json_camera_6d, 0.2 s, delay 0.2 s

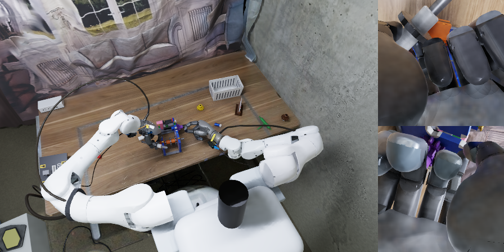R -22 17 1313, -98 18 6, 2 42 -91, 0, tips -40 -162 224, -40 -167 224, -8 -128 156, 13 -124 144, 20 -139 139. L -172 95 1236, -15 78 61, 30 -55 78, 17, tips -50 158 222, -50 183 223, -16 144 139, 0 148 130, 17 150 127. Camera 1238, 0 -55 -83
{"right": {"position": [-0.022, 0.017, 1.313], "rotation": [0.193, 0.889, 0.414, 0.020, 0.419, -0.908], "gripper": 0.000, "thumb": [-0.040, -0.162, 0.224], "index": [-0.040, -0.167, 0.224], "middle": [-0.008, -0.128, 0.156], "ring": [0.013, -0.124, 0.144], "little": [0.020, -0.139, 0.139]}, "left": {"position": [-0.172, 0.095, 1.236], "rotation": [-0.941, -0.300, 0.155, 0.303, -0.552, 0.776], "gripper": 0.017, "thumb": [-0.050, 0.158, 0.222], "index": [-0.050, 0.183, 0.223], "middle": [-0.016, 0.144, 0.139], "ring": [0.000, 0.148, 0.130], "little": [0.017, 0.150, 0.127]}}

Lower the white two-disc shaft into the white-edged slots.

{"right": {"position": [-0.022, 0.019, 1.313], "rotation": [0.195, 0.890, 0.412, 0.022, 0.416, -0.909], "gripper": 0.000, "thumb": [-0.040, -0.162, 0.225], "index": [-0.040, -0.166, 0.224], "middle": [-0.008, -0.128, 0.156], "ring": [0.013, -0.124, 0.144], "little": [0.020, -0.139, 0.139]}, "left": {"position": [-0.149, 0.052, 1.243], "rotation": [-0.985, -0.170, -0.001, 0.111, -0.649, 0.752], "gripper": 0.000, "thumb": [-0.050, 0.158, 0.222], "index": [-0.050, 0.183, 0.223], "middle": [-0.016, 0.144, 0.139], "ring": [0.000, 0.148, 0.130], "little": [0.017, 0.150, 0.127]}}
